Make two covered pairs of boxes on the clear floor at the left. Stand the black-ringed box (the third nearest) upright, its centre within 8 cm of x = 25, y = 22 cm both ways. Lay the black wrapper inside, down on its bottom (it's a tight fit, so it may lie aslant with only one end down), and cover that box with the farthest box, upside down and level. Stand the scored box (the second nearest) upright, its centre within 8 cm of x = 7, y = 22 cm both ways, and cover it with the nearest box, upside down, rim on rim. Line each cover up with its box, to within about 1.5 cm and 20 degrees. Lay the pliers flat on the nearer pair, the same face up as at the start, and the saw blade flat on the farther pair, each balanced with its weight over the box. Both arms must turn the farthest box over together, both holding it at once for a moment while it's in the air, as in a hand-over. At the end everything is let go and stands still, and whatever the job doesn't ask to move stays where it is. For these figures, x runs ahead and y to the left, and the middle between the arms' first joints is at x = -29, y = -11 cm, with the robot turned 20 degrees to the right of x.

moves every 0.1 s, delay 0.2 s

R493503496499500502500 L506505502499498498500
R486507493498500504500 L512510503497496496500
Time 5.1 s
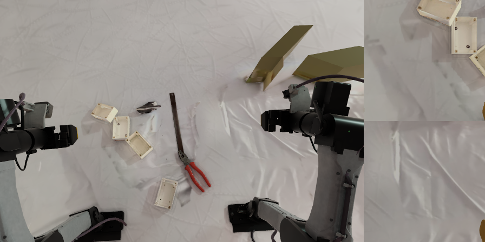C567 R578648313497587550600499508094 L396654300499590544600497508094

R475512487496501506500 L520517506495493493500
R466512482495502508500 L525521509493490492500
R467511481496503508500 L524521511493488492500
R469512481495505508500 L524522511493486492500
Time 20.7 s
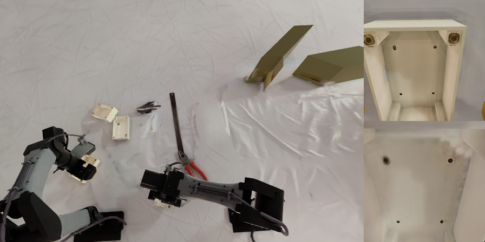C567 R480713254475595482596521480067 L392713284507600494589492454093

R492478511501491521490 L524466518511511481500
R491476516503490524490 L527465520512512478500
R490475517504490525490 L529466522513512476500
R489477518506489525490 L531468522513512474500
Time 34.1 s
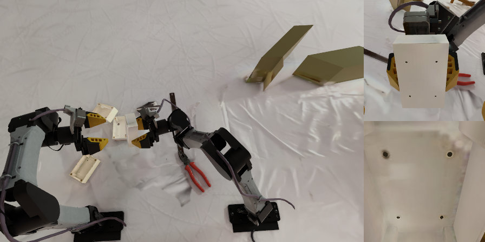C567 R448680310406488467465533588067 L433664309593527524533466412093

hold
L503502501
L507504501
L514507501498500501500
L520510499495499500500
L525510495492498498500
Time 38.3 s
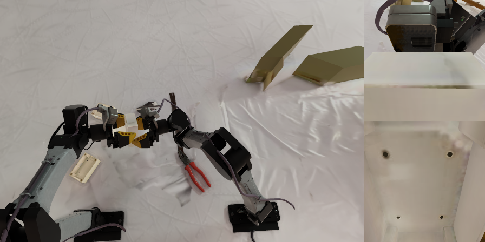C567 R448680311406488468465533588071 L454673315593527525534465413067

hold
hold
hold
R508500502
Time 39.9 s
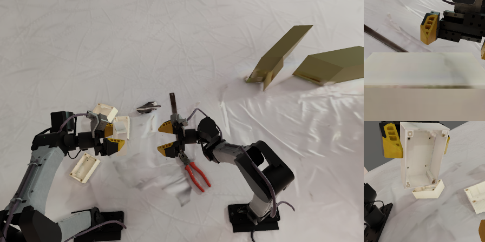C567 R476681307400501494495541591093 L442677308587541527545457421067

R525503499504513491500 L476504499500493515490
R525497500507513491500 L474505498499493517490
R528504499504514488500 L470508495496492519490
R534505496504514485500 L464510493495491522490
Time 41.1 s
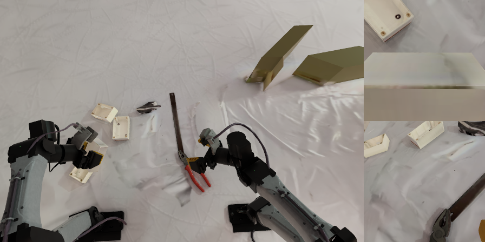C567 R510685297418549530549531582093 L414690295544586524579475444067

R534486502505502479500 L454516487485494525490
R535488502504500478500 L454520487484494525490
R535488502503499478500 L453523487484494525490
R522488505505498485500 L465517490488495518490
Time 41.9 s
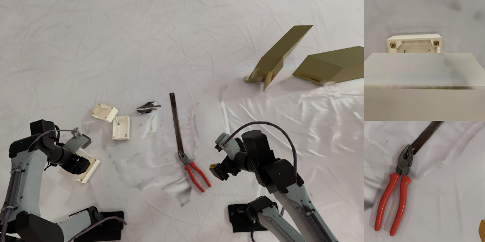C567 R534683290450581531562509578093 L394701287506600504587496452067

R517494503498495489500 L492509496497496503490
R516494503498495489500 L493506498498497503490
R512493504499494491500 L493506498498497503490
R507494505500495494500 L494506498498497502490
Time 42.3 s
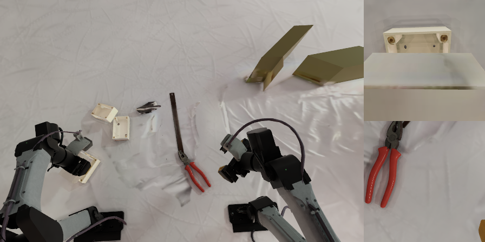C567 R541682289461588526561504579093 L392705286504600500588497452067

R506494506500496495500 L494506498498497502490
R506494505499496496500 L495505498498497502490
R506494504498497496500 L497503499
R505494504498497496500 L498502499
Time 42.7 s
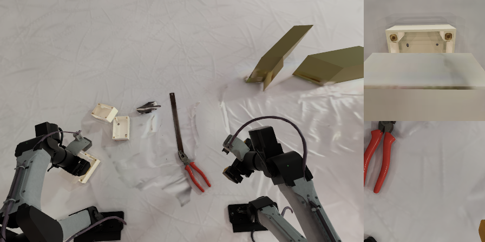C567 R545681288467591523559501581093 L391705286503600500588498453067

R505495504498497496500
R505495505498497497500
R502495506500497498500
R499495507
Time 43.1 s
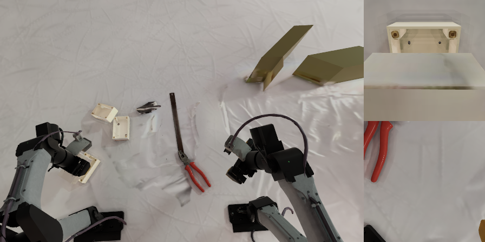C567 R548682287472594519558501582093 L390706285501600499589498455067

R497495506
R497495506
R496495506
R497496504
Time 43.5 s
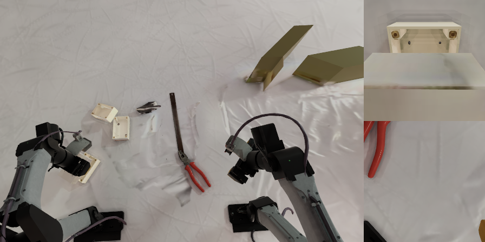C567 R549681287474595519557499582093 L390706285501600499589498455067

R497497502
R498498501
R498499500
R498500499
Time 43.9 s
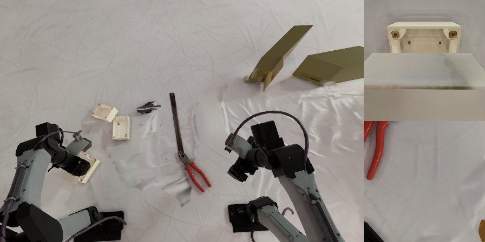C567 R549680289474595519556499583093 L390706285501600499589498455067

R498500499
hold
L502503503
L503506505
L505509506
L506510506
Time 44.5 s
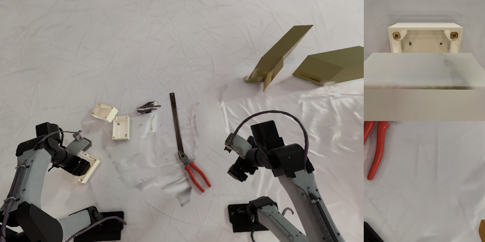C567 R548680289473595519556499583093 L390707286501600499589499455067

L506509506
L506508504
L505508503
L505507502
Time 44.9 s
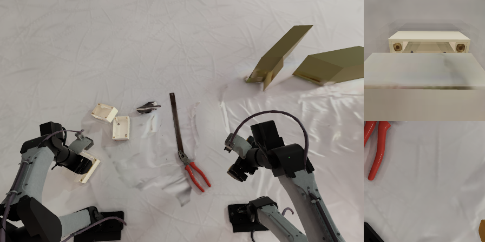C567 R548680289473594519556499583093 L390710288501600499590499456067

L504507502
L504508501
L504506501
L504503500
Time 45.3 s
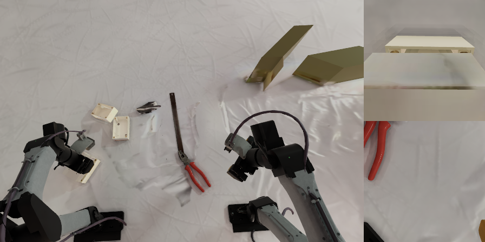C567 R548680289473594519556499583093 L391713288501600499590499456067

L504501501
L504500501
L504500501
L503500501
L502500501
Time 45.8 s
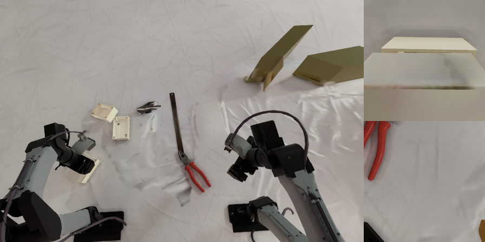C567 R548680289473594519556499583093 L391714288501600498590498456067

hold
hold
hold
hold
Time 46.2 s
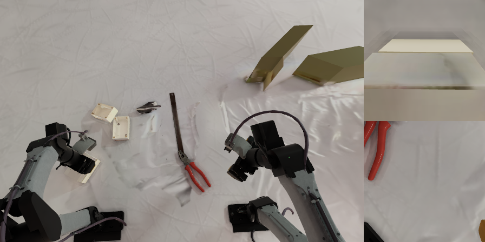C567 R548680289473594519556499583093 L391714288501600498590498456067

hold
L500500500500500499527
L500500500500500499527
L500500501500500499519
L500500501
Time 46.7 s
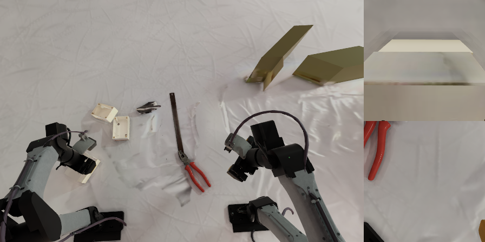C567 R548680289473594519556499583093 L392714288501600498590498456083

hold
hold
L501492501
L501486501
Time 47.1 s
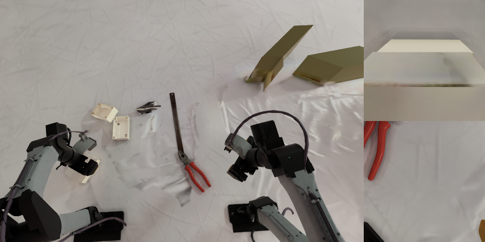C567 R548680289473594519556499583093 L392714288501600498590498456093

L501473507501497500500
L500462515503493501500
L500461527505485502500
L503467532505479501500
L504478534504474500500
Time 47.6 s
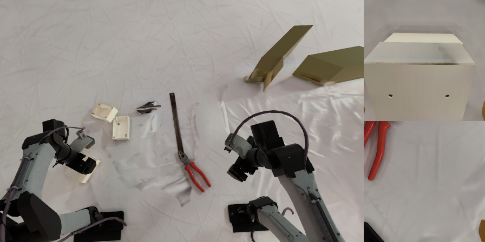C567 R548680289473594519556499583093 L392707289502600496591497459093

L505485534503471500500
L506489533502470499500
L507490533502469499500
L506490533502469499500
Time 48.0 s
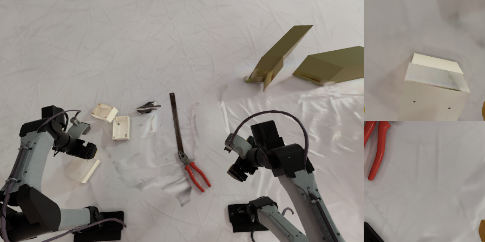C567 R548680289473594519556499583093 L393701299501600500598499480093

L507490533503469499500
L506489533503469499500
L507490533502469499500
L506490533502469498500
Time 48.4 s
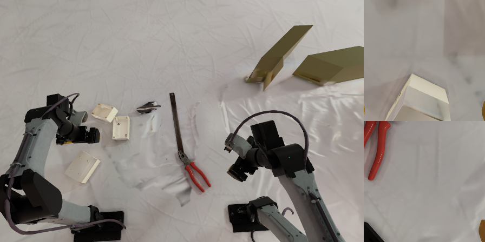C567 R548680289473594519556499583093 L395700309502600502600498508093

L506491533502469498500
L506490533502469498500
L507490533502469498500
L507491533502469498500
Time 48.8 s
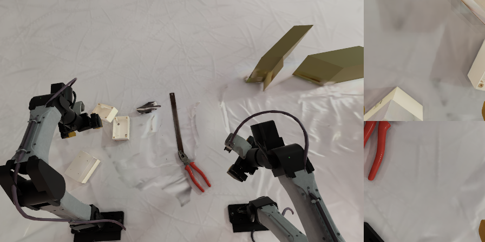C567 R548680289473594519556499583093 L396699319502600503593497537093

L507491533502469498500
L507492533502469498500
L506492531502471498500
L505493522502478499500
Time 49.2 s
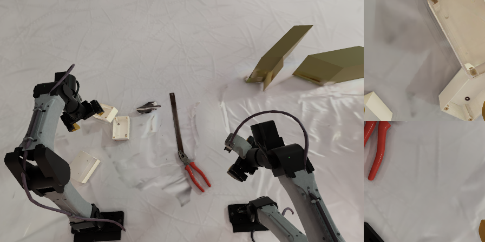C567 R548680289473594519556499583093 L399697330503600506578494562093

L504494519501480499500
L504494517501482499500
L504494518501484499500
L504496514500486499500
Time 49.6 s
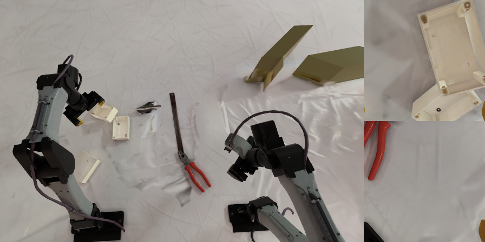C567 R548680289473594519556499583093 L400696337503600507563492578093

L504496510501490499500
L503496509501491500500
L503495509501492500500
L503496510500492500500
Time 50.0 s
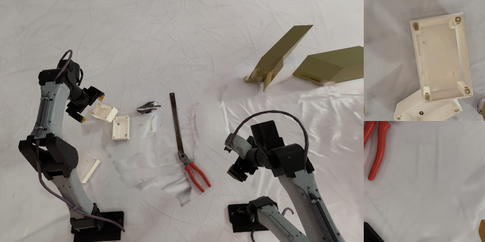C567 R548680289473594519556499583093 L401695342503600508552491585093

L503497510500492500500
L503498509500492500500
L502498506500494500500
L502497503500497500500
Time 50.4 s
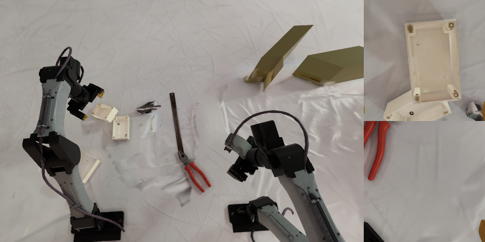C567 R548680289473594519556499583093 L401695344503600509546491589093

L502497502
L502497501
L502498501
L502499501
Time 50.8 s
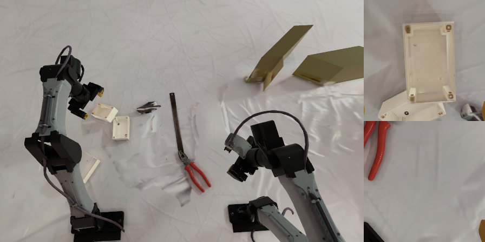C567 R548680289473594519556499583093 L402695345503600509543491590093

L501499501
hold
hold
hold
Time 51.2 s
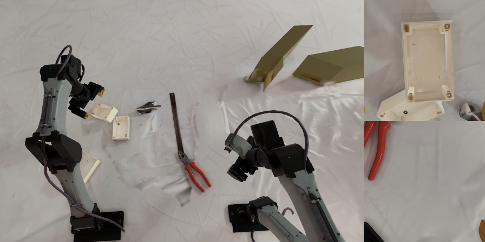C567 R548680289473594519556499583093 L402694346503600509542491590093

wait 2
L501507501499499500500
L502514502498499501500
L504528503496499501500
L504538505494498501500
L502538502493498502500
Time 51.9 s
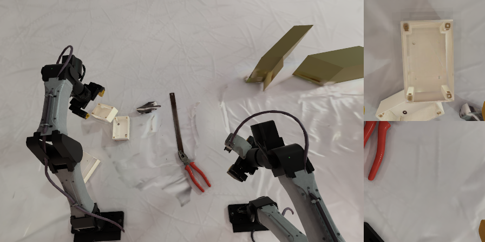C567 R548680289473594519556499583093 L403696346503600508542491590093

L500537499494498502500
L498531499497499503500
L497526498497499503500
L497518496497499503500
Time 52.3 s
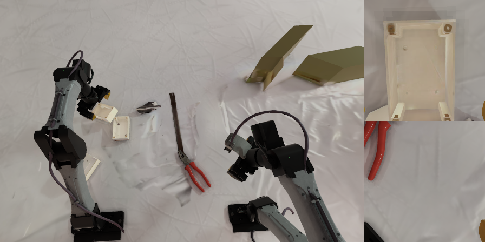C567 R548680289473594519556499583093 L405706348504600504541495591093

L497517496497499502500
L496519496497500502500
L496520496497500502500
L497519496497500502500
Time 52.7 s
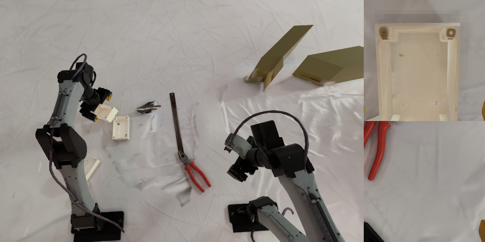C567 R548680289473594519556499583093 L405710348503600503540496591093

L496518495498500502500
L496517495498500502500
L497516494498500502500
L497511496
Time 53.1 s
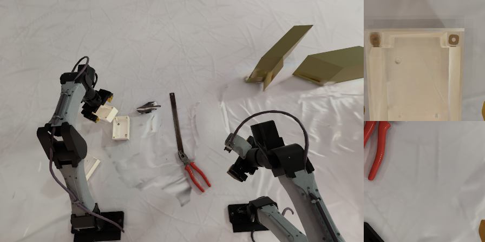C567 R548680289473594519556499583093 L405714349503600503540496591093

L497509496
L496506496
L497505496
L497505496
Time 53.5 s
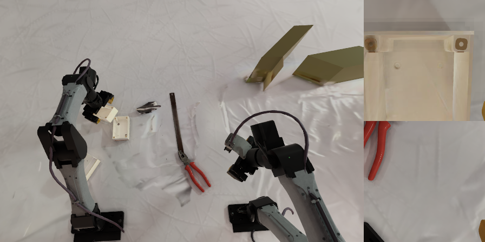C567 R548680289473594519556499583093 L405716348503600502540497592093

L496505496
L497503497
L497500498
L498498500
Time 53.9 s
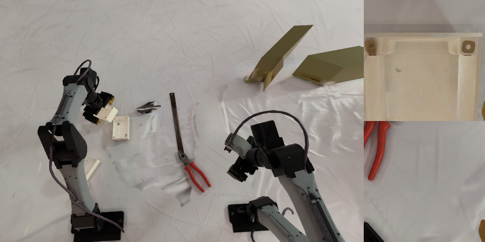C567 R548680289473594519556499583093 L405718348503600501540498592093

L499497500
L499497501
L500497500
L500496501
